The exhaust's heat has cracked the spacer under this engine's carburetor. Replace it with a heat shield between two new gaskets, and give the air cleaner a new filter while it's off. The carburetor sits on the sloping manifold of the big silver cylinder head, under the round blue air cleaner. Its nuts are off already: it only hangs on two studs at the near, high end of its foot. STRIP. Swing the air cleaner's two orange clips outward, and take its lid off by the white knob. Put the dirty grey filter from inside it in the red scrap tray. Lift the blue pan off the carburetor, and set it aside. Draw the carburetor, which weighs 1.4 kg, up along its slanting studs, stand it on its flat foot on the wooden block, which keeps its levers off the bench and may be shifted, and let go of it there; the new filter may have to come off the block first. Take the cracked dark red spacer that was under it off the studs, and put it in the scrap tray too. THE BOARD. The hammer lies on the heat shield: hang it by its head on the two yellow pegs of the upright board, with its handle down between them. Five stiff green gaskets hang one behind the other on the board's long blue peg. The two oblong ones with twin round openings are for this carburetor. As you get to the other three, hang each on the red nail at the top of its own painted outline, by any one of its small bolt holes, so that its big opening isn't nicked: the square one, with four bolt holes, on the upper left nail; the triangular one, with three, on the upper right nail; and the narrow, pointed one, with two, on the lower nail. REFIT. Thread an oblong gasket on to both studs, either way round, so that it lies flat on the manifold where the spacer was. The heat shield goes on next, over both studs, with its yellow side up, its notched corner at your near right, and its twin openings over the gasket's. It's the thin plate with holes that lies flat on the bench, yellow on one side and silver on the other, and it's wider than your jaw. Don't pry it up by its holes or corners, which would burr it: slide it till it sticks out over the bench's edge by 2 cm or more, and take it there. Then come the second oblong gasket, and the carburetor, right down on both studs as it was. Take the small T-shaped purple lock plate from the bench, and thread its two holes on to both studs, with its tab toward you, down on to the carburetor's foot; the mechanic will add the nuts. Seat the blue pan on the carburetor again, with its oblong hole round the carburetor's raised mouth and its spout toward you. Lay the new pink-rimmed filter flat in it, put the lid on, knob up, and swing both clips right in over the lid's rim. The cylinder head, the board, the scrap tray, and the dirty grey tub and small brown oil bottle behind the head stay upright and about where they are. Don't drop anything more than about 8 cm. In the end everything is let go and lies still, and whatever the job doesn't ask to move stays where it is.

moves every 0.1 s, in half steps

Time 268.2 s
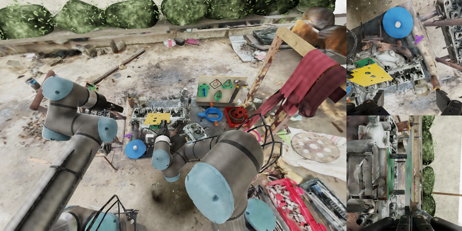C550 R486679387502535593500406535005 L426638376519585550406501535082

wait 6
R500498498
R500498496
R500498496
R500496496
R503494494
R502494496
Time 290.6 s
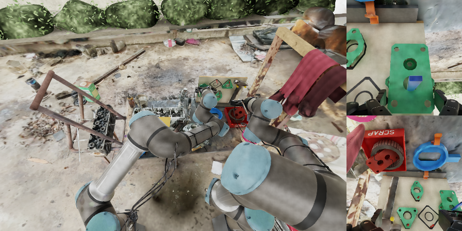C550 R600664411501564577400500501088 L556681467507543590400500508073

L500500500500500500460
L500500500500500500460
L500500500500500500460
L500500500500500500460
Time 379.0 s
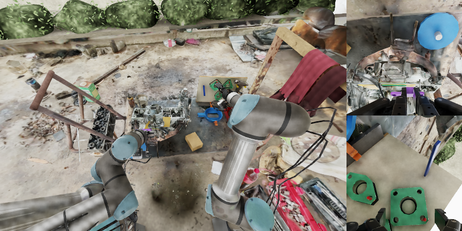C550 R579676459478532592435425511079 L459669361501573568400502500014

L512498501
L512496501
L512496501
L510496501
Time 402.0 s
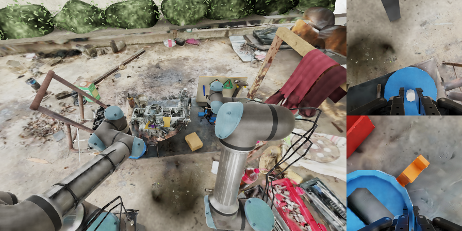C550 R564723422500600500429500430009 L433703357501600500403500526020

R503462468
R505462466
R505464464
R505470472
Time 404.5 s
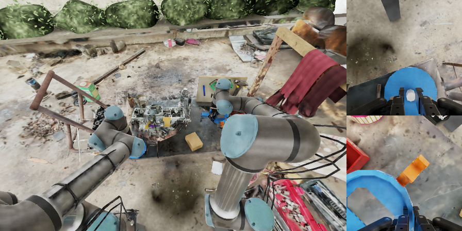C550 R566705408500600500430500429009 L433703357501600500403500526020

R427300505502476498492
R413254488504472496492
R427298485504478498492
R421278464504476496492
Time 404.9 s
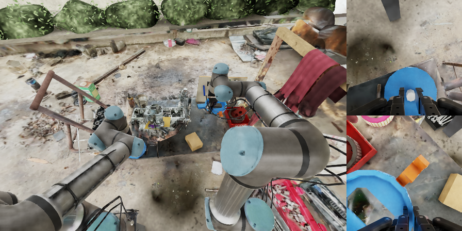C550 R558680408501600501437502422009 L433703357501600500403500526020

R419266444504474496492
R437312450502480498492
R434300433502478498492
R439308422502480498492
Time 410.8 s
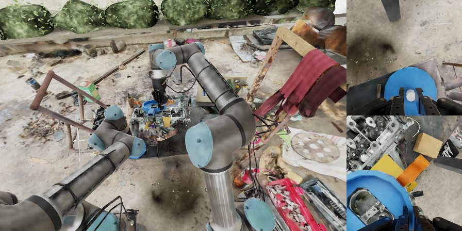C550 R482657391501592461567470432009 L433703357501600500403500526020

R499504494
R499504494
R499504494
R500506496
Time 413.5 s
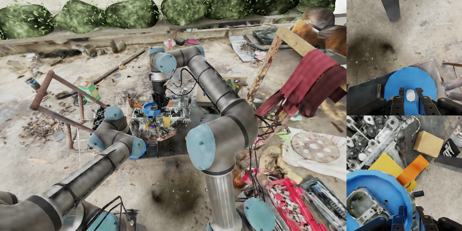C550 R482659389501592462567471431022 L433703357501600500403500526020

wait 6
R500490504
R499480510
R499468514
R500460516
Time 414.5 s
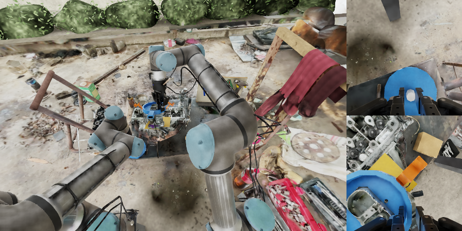C550 R482657390501592462567471432022 L433703357501600500403500526020

R502458516
R511460509
R518462504
R520468500
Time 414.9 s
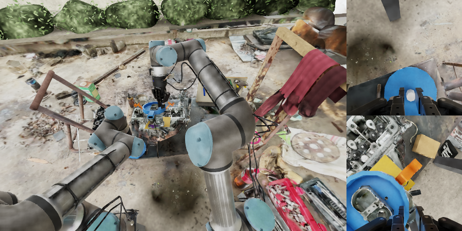C550 R483653391501592461567471432022 L433703357501600500403500526020

R527476493500500500506
R531478487500500500506
R536482481502500500506
R534488481500500500506
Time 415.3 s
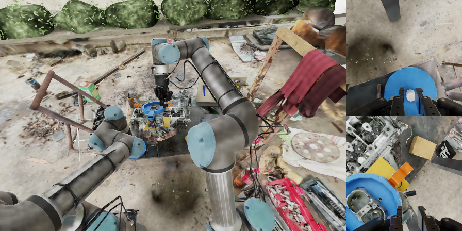C550 R486650390501592461567470432028 L433703357501600500403500526020

R534490479
R532490481
R532490481
R532492481
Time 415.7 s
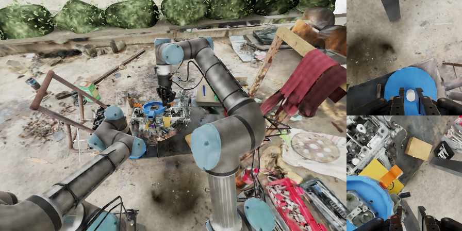C550 R490649388501592461567470432028 L433703357501600500403500526020

R528492483
R526494484
R523494486
R521494488
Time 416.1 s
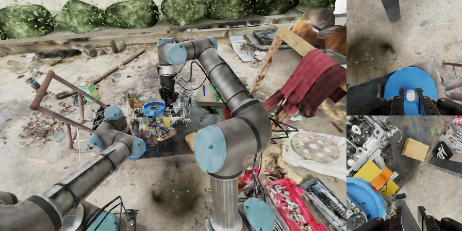C550 R493648386501592461567470432028 L433703357501600500403500526020

R519494488502500500505
R517494490
R517494490
R515496491
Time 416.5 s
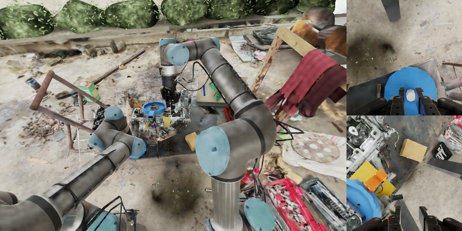C550 R496648384501592462567471432033 L433703357501600500403500526020

R513496491
R513496493
R509496495
R509496495
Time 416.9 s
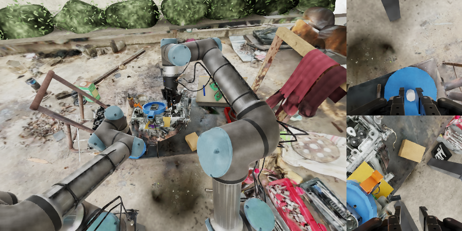C550 R497648383501592462567471432033 L433703357501600500403500526020

R508498497
R506498497
R506498497
R507498495
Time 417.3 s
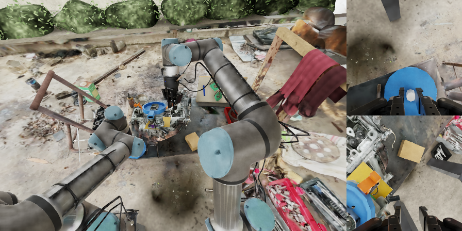C550 R498647383501592462567471432033 L433703357501600500403500526020

R507496495
R509496495
R509496495
R508498497
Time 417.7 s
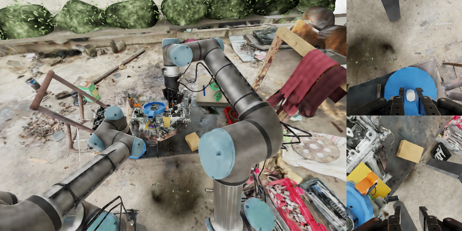C550 R499647382501592462567471432033 L433703357501600500403500526020

R506498497
R506498497
R506498497
R504498496
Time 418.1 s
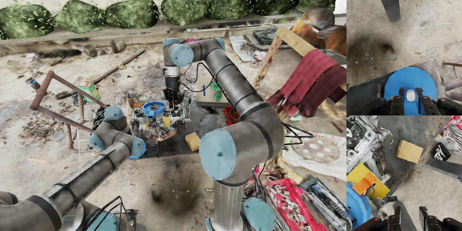C550 R500647382501592462567471432033 L433703357501600500403500526020

R504498498
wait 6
R506504505500504500500
R528520521502510498500
R562542544507520495500
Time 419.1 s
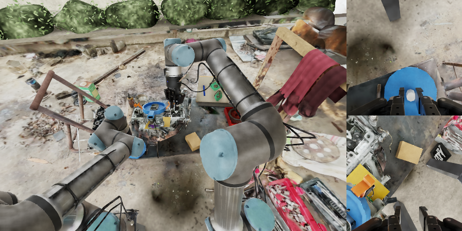C550 R501648383501593462566471430033 L433703357501600500403500526020

R604570568511530489500
R652598589514544483500
R699624600518556480500
R667602578514546483500
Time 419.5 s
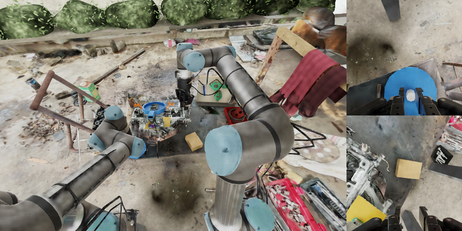C550 R517658392501595467552472419033 L433703357501600500403500526020

R700618576516554479500
R731632562518562476500
R690608547516550479500
R726626532518560476500
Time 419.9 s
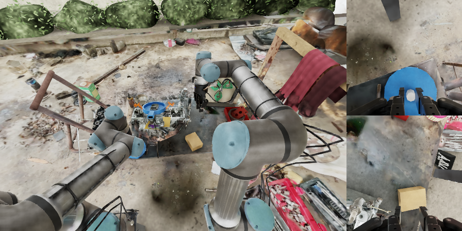C550 R542672401502596474530474408033 L433703357501600500403500526020

R752638510519568474500
R707612502516556477500
R733624480516564475500
R746628453517570471500
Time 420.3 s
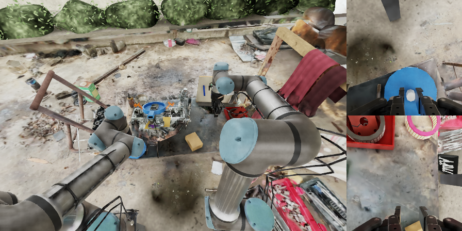C550 R565685402506598479506479402033 L433703357501600500403500526020

R695602455514556477500
R708608430515564473500
R706608409515566473500
R708610387515570471500
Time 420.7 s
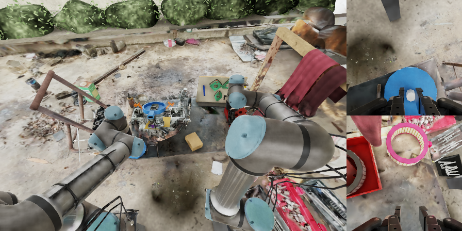C550 R595700394512598484475487404033 L433703357501600500403500526020

R660584405512554477500
R643576397510552479500
R620566399510548481500
R604558406508542483500
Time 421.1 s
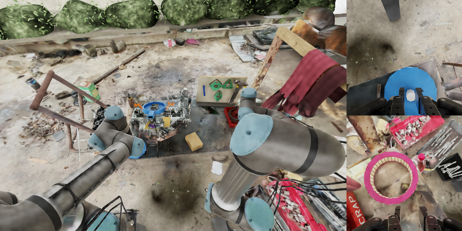C550 R613710382518597485453495412033 L433703357501600500403500526020

R580544423508534485500
R553530447505524490500
R529518469503514494500
R516510483500508496500
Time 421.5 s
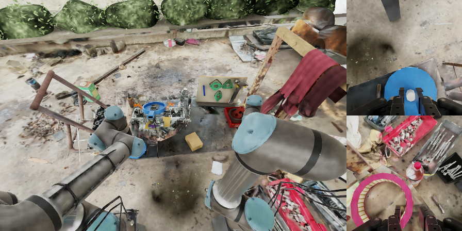C550 R621715374521597485443500418033 L433703357501600500403500526020

R507504493
R502502496
hold
hold
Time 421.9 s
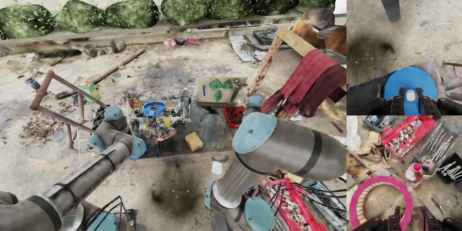C550 R622715374522596485442500419033 L433703357501600500403500526020

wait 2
R500506500
R500510500
R502512498
R502514498
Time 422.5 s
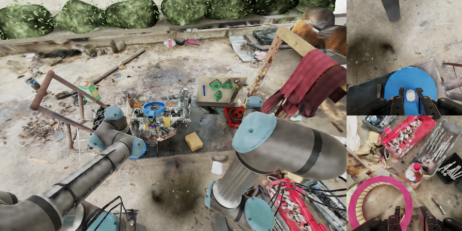C550 R622716374522596485442500419033 L433703357501600500403500526020

R502514498
R502514498
R502512498
R502510498
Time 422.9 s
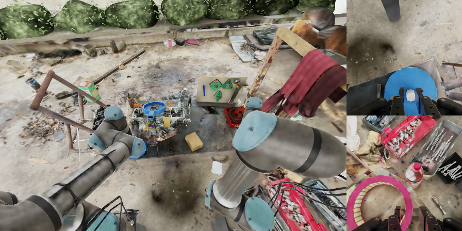C550 R622717373522596485442500419033 L433703357501600500403500526020

R502510498
R502510498
R502508498
R502508498
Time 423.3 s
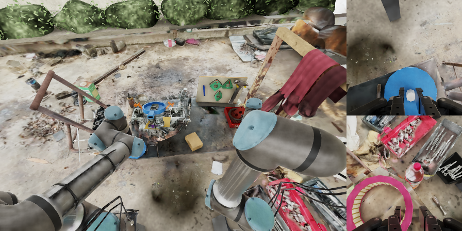C550 R622718373522596485442500419033 L433703357501600500403500526020

R502508498
R502508498
R502508500
R502508500
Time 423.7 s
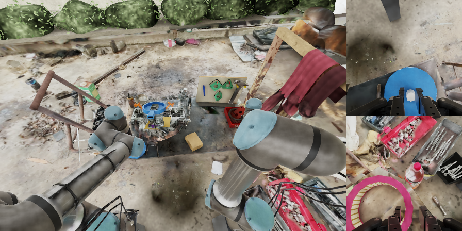C550 R622719373522596485442500419033 L433703357501600500403500526020

R502508500
R502508498
R502506498
R502504498
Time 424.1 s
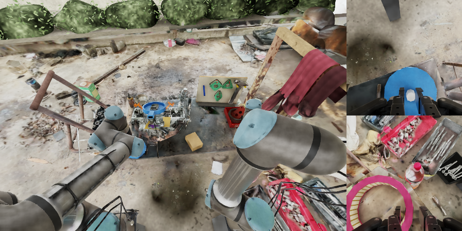C550 R622720373522596485442500419033 L433703357501600500403500526020

hold
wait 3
R502506500
R502514498
R502518498
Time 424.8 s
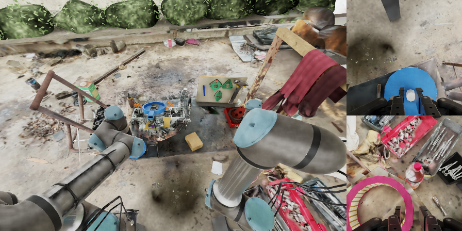C550 R623721373522596485442500419033 L433703357501600500403500526020

R504520498
R502518498
R502512498
R502508498
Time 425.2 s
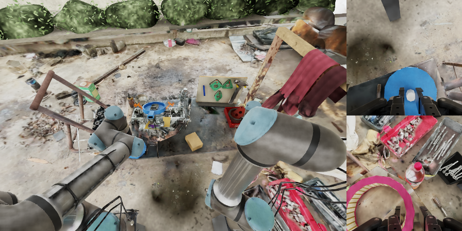C550 R623723372522596485442500419033 L433703357501600500403500526020

R500504500
R500502500500500500468
R500502500500500500468
R500500500500500500468
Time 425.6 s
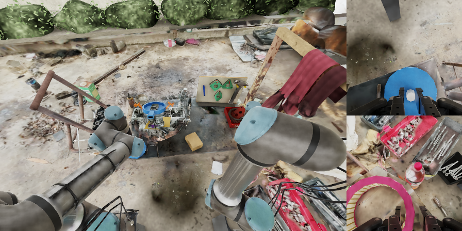C550 R623724372522596485442500419024 L433703357501600500403500526020

hold
R500500500500500500484
R500500500500500500485
R500500500500500500485
R500500500500500500485
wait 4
R500488500
R500478500
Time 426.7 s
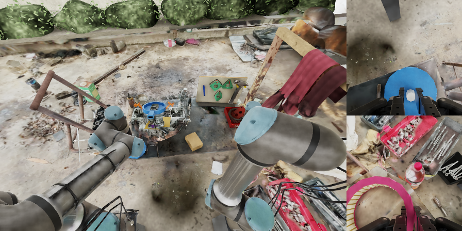C550 R623724372521596485442500419015 L433703357501600500403500526020

R496466496
R494458495
R493456493
R489458489
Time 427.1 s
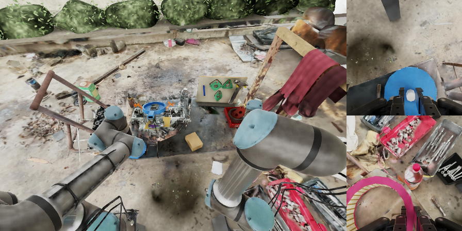C550 R623720371521596484442500419015 L433703357501600500403500526020

R483460484
R482462480
R478464476
R476468474
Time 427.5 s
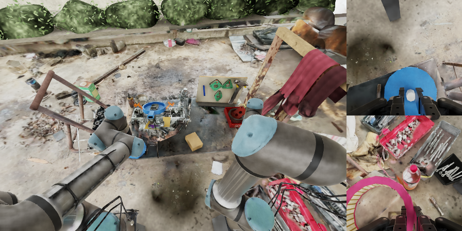C550 R621715369521596485442500419015 L433703357501600500403500526020

R480476478
R485484485
R491490491
R494494495
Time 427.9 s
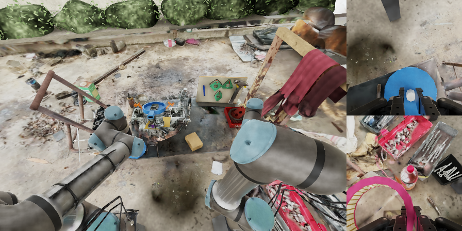C550 R619713367521596485442500419015 L433703357501600500403500526020

R496496498
hold
hold
hold
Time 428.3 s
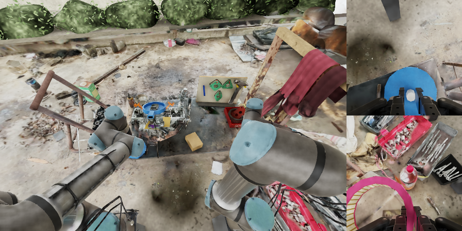C550 R618712367521596485442500419015 L433703357501600500403500526020

hold
R497494510500496502490
R481478534502488502490
R457448570501474506490
R421412611503458508490
R380376643503442510490
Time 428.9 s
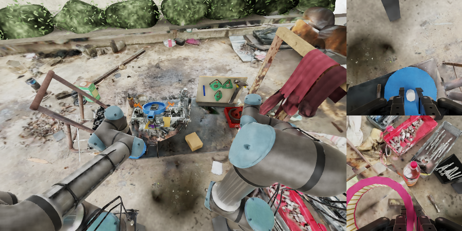C550 R614707374521597487450499414015 L433703357501600500403500526020

R334340663503428512490
R357366629501440510490
R321342627501432510490
R288320614501426512490
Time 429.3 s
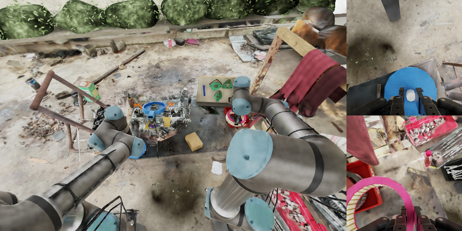C550 R595689391519598494475499403015 L433703357501600500403500526020

R323352587501440510490
R288328574501430512490
R341372547501450508490
R308348534501440510490
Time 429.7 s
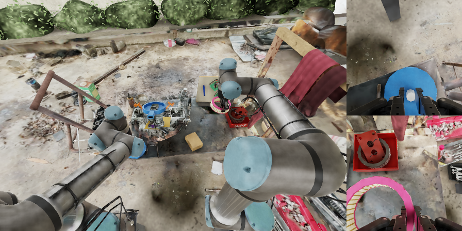C550 R572670401515599499502498400015 L433703357501600500403500526020

R284332515501434510490
R323362507501446508490
R310352490501442508490
R318358474501446508490
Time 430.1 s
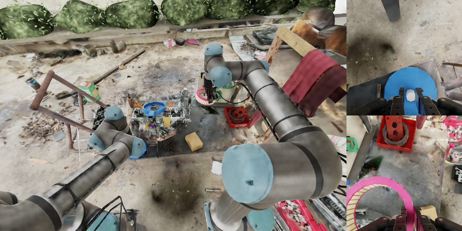C550 R549652402512599503526499403015 L433703357501600500403500526020

R331368466499448508490
R363392467499458506490
R408426475500472504490
R445456485500482502490
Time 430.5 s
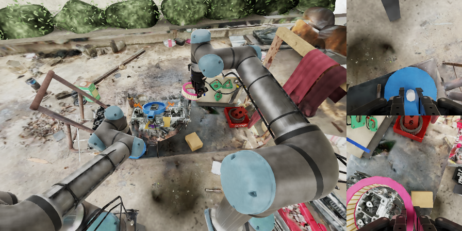C550 R532639398508600504543500410015 L433703357501600500403500526020

R473478493500492502490
R486490499
R494496501
hold
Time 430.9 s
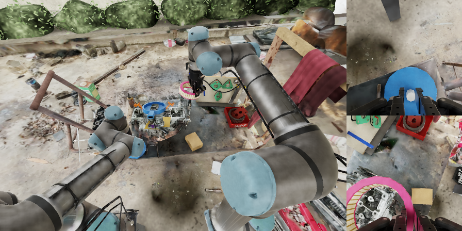C550 R530637398507600504545500411015 L433703357501600500403500526020

hold
R494500503498498500490
R473498511494492499490
R442496519490486497490
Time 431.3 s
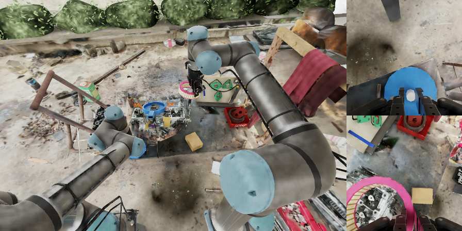C550 R528637398507600503546500411015 L433703357501600500403500526020

R405498527482478496490
R368502531476470494490
R339508529473464491490
R317518519469460491490
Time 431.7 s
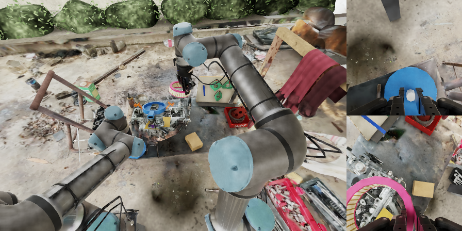C550 R514637402510599496556491417015 L433703357501600500403500526020

R309530506469458489490
R310540492469460489490
R325544479471462489490
R352544472475468490490
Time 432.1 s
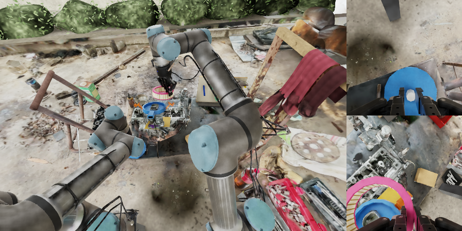C550 R492640402515598485568479430015 L433703357501600500403500526020

R388538473481476492490
R428526479488484495490
R459516486492490497490
R478510494496494498490
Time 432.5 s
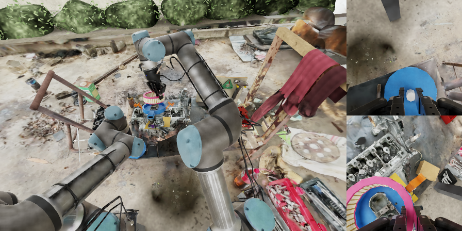C550 R481644399519596481573473437015 L433703357501600500403500526020

R490504497
R496504500
hold
hold
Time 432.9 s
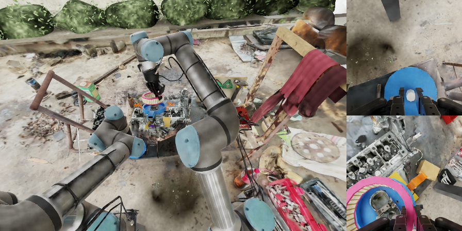C550 R480644399520596480573472438015 L433703357501600500403500526020

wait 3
R502506496
R503514494500502502490
R503520492
R503522488
R503524488
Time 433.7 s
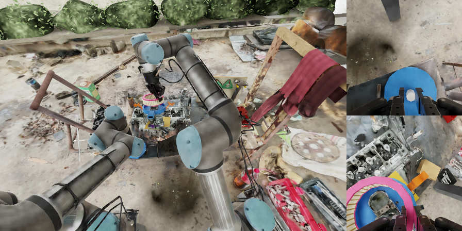C550 R480647398520596480573472438015 L433703357501600500403500526020

R503518490
R503518492
R501516492502502502490
R501516492
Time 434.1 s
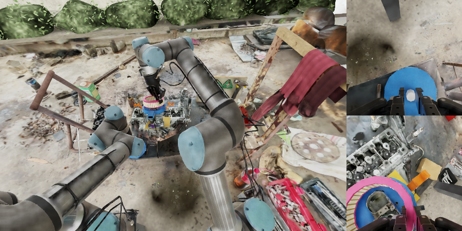C550 R480650397519596480573472438015 L433703357501600500403500526020

R501512492
R501512492
R501510492
R501510494
